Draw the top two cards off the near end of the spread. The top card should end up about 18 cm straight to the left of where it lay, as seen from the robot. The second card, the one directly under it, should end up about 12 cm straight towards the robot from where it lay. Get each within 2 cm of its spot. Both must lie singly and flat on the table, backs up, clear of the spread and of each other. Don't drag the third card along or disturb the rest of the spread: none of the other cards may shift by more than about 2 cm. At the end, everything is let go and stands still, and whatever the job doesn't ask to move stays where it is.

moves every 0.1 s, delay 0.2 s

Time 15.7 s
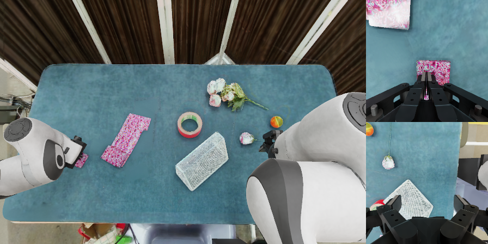C570 R554641269498600497501497400085e555553154 L396711291500600500462500408002e418557229

L486501494
L485501494
L484501493
L485501494
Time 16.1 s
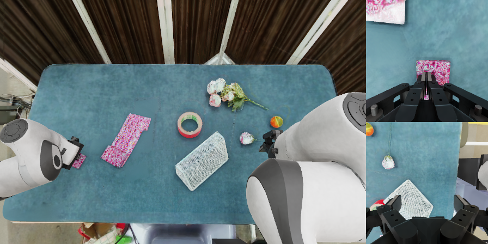C570 R554641269498600497501497400085e555553154 L394711290500600500462500408002e417557229

L488501494
L491501495
L493501496
L494501497
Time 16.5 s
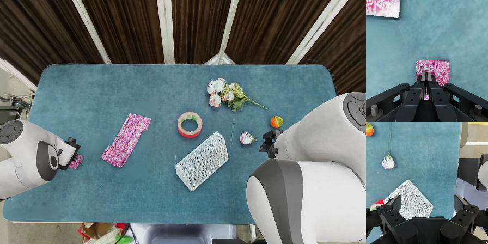C570 R554641269498600497501497400085e555553154 L392711290500600500462500408002e416557228

L494501497
L494501497
L494501497
L494501497
L494501497
L494501497
L494501497
L494501497
L494501497
L494499497
L494496497
L494486497
L494476497
L507464500
L521453504
L536454508
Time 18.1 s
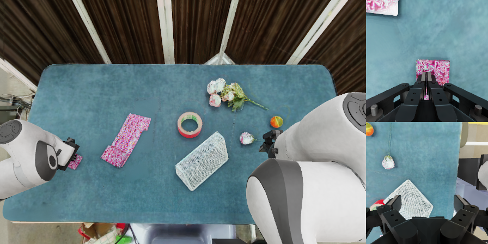C570 R554641269498600497501497400085e555553154 L391711289500600499462500407002e417556227

L546459510
L543469507
L544476504
L541480501
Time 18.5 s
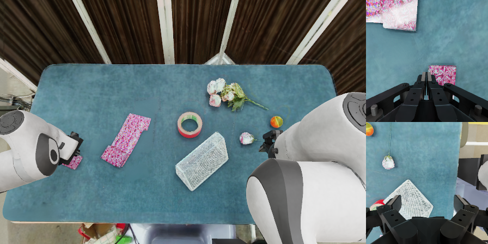C570 R554641269498600497501497400085e555553154 L399703293501600500462500408002e420554223

L537481500
L527481498
L522480498
L518479498
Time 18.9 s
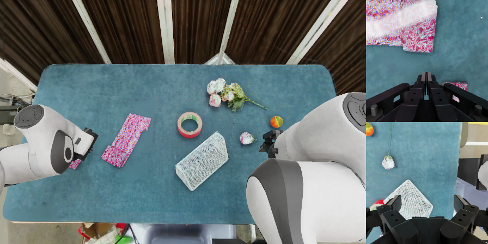C570 R554641269498600497501497400085e555553154 L411702296501600500461500408002e424553223

L517479498
L517479499
L515480499
L513480499
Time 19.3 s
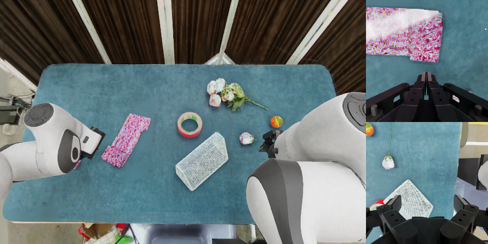C570 R554641269498600497501497400085e555553154 L417702297501600500462500408002e425553222

L512480499
L511480499
L511480499
L509481499
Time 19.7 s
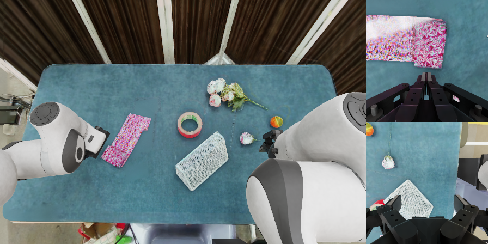C570 R554641269498600497501497400085e555553154 L420701297502600500462500408002e426553222

L506481498
L504481498
L502481498
L502481498
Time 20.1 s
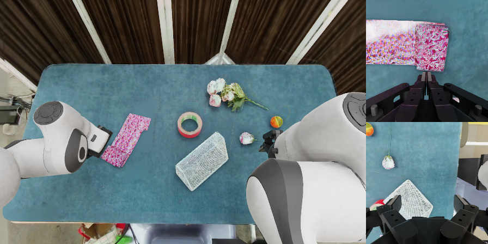C570 R554641269498600497501497400085e555553154 L422701298502600500461500408002e427552222

L502481498
L502482498
L501486499
L499492498
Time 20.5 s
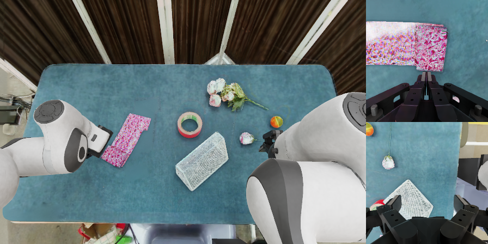C570 R554641269498600497501497400085e555553154 L423699297501600499461499408002e427552221

L498498497
L497502496
L498504497
L499503499
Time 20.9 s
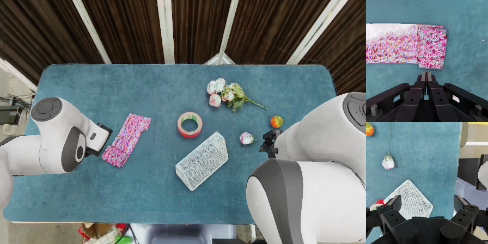C570 R554641269498600497501497400085e555553154 L423695298500600500460500408002e428550217

L500502501
L501501503
L501501503
L500501503
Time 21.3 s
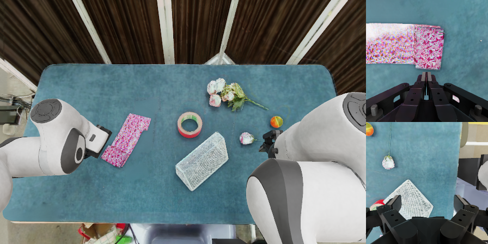C570 R554641269498600497501497400085e555553154 L423696296500600499461499408002e428550217

L500501503
L500502502
L500502501
L500502501
L500502501
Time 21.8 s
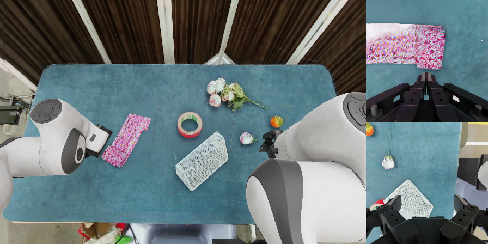C570 R554641269498600497501497400085e555553154 L423696297500600500460500408002e428551217

L500502500
L509513502
L518523503
L523531503
L526536503
L520532503
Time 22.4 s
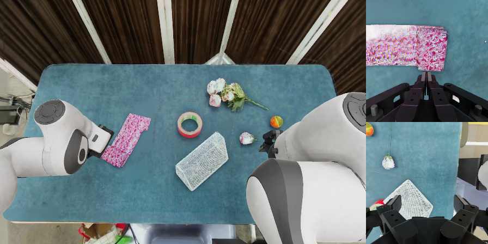C570 R554641269498600497501497400085e555553154 L425698297500600501460501408002e428551219

L513525504
L507517506
L503510508
L503506508
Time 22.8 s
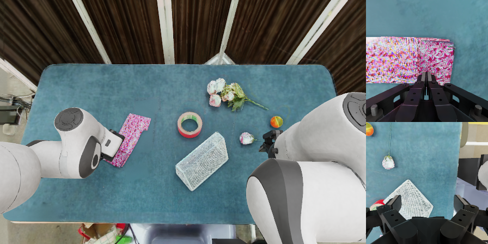C570 R554641269498600497501497400085e555553154 L430708296500600500459500409002e429555227

L502504507
L503502498
L503502490
L504502478
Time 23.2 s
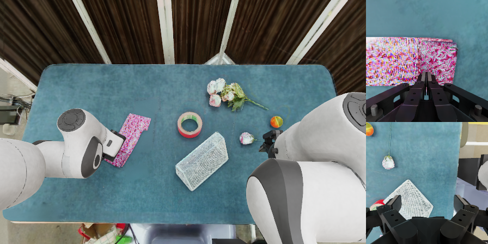C570 R554641269498600497501497400085e555553154 L430710297500600500459500409002e429556229

L504502467
L505501457
L505502450
L506501448
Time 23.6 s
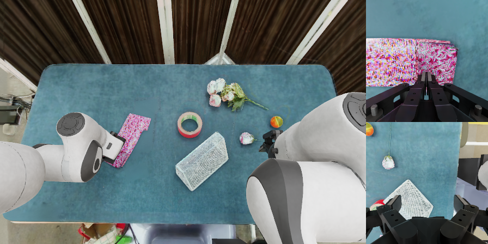C570 R554641269498600497501497400085e555553154 L430710294500600502459502409002e429555228

L506501449
L505502454
L505503460
L505501469
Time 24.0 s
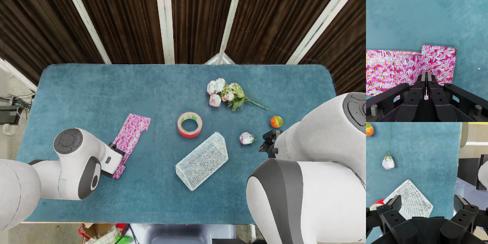C570 R554641269498600497501497400085e555553154 L431710283500600501460501409002e430553223

L505499474
L505501472
L504501471
L503502473
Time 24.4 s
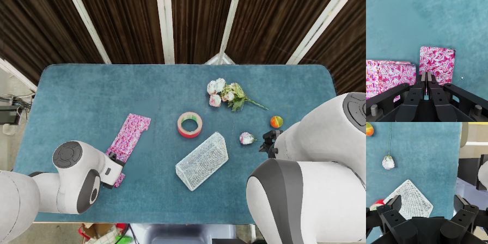C570 R554641269498600497501497400085e555553154 L432711276500600501460501409002e430552221

L503501474
L503501475
L503501476
L502501476
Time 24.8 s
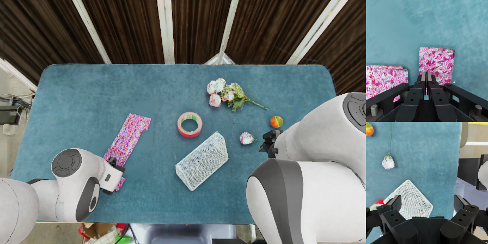C570 R554641269498600497501497400085e555553154 L432711272500600502459502409002e430551220

L502501476
L502501478
L502501481
L501501484
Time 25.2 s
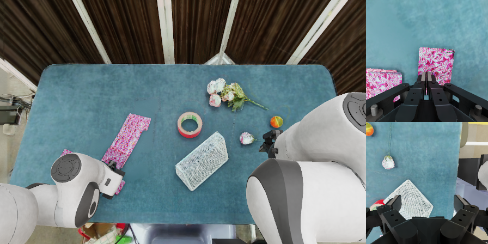C570 R554641269498600497501497400085e555553154 L432711269500600502459502409002e430551218

L501501486
L501501487
L501501487
L501501488
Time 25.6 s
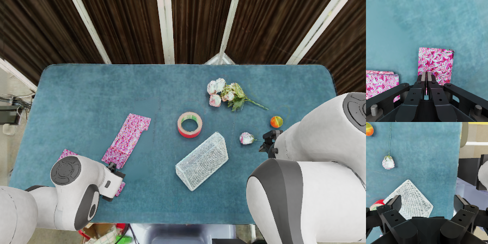C570 R554641269498600497501497400085e555553154 L432711267500600502459502409002e430551218

L500501490
L500501493
L500501496
L500501498
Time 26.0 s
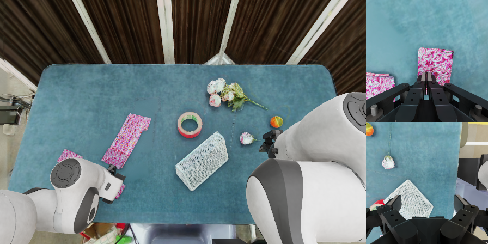C570 R554641269498600497501497400085e555553154 L433711265500600501460501408002e430550217

hold
hold
L500494499
L500488499
L499472500
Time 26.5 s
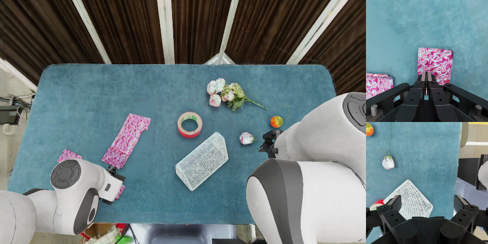C570 R554641269498600497501497400085e555553154 L433711264500600501460501408002e430550216

L498455504
L493434512503500499540
L487419516505500499540
L481415519506501499540
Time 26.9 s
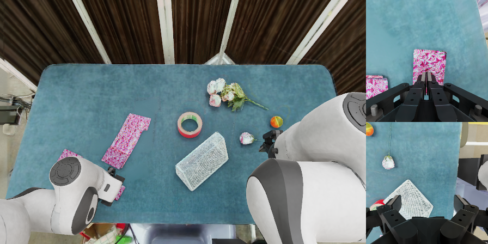C570 R554641269498600497501497400085e555553154 L432707262499600495461495408002e430548208

L475417520506501498540
L479440518506501498540
L486462515505501498540
L493481512503501498531
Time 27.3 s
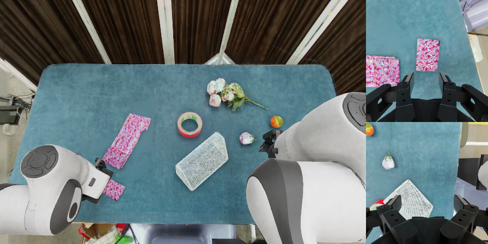C570 R554641269498600497501497400085e555553154 L428687264498600496461496408048e430546182

L497492510502502498518
L497495510501502498505
L497494511502502498500
L498494511
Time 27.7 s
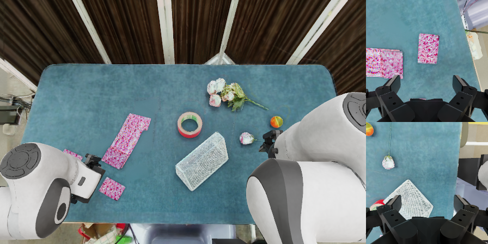C570 R554641269498600497501497400085e555553154 L426682265498600499461498408085e430547173

L499495510
L500497507
L501499504
L501501502
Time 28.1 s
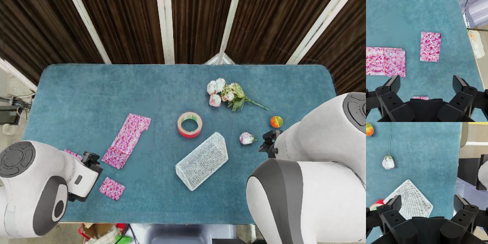C570 R554641269498600497501497400085e555553154 L425680267500600500460500408085e430547173

L501502501
L501502500
hold
hold
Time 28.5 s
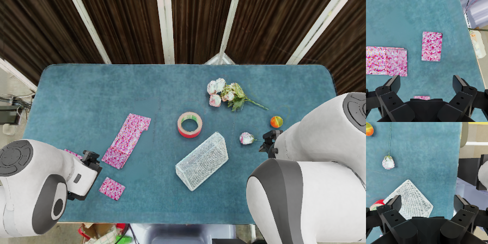C570 R554641269498600497501497400085e555553154 L425680267500600500460500408085e430547173

hold
hold
hold
hold
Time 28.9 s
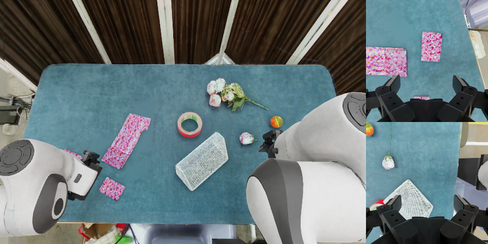C570 R554641269498600497501497400085e555553154 L425680267500600500460500408085e430547173

hold
hold
hold
hold
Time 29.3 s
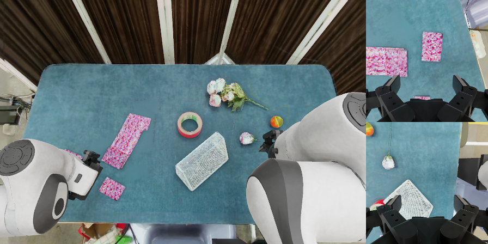C570 R554641269498600497501497400085e555553154 L425680267500600500460500408085e430547173

hold
hold
hold
hold
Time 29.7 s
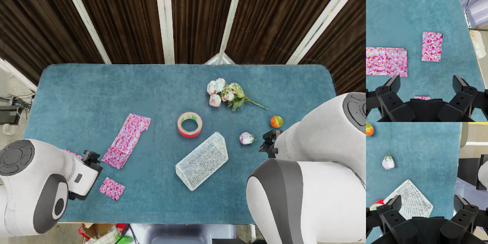C570 R554641269498600497501497400085e555553154 L425680267500600500460500408085e430547173

hold
hold
hold
hold
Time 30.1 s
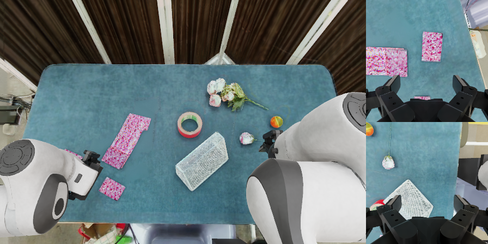C570 R554641269498600497501497400085e555553154 L425680267500600500460500408085e430547173

done
